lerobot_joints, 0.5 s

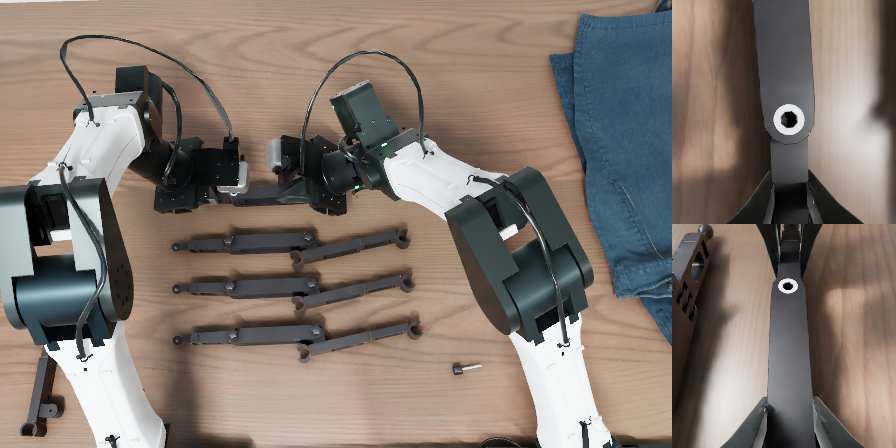R joints 30 134 88 -12 -46 -48, 398 107 30, -2 81 -58, 100 2 -1, 19. L joints 2 125 87 -53 20 96, 397 217 22, 0 -35 -94, -100 3 -1, 13. Camera 30 19 907, 34 1 -94, -2 -100 -2
{"right_j1.pos": 29.6, "right_j2.pos": 133.9, "right_j3.pos": 88.1, "right_j4.pos": -11.6, "right_j5.pos": -46.3, "right_j6.pos": -48.1, "right_grip.pos": 21, "left_j1.pos": 2.3, "left_j2.pos": 125.4, "left_j3.pos": 86.8, "left_j4.pos": -53.2, "left_j5.pos": 20.2, "left_j6.pos": 95.9, "left_grip.pos": 15}

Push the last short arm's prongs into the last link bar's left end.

{"right_j1.pos": 30.1, "right_j2.pos": 134.2, "right_j3.pos": 88.6, "right_j4.pos": -11.9, "right_j5.pos": -45.7, "right_j6.pos": -48.2, "right_grip.pos": 13, "left_j1.pos": 3.2, "left_j2.pos": 124.4, "left_j3.pos": 85.4, "left_j4.pos": -52.2, "left_j5.pos": 19.6, "left_j6.pos": 95.5, "left_grip.pos": 0}
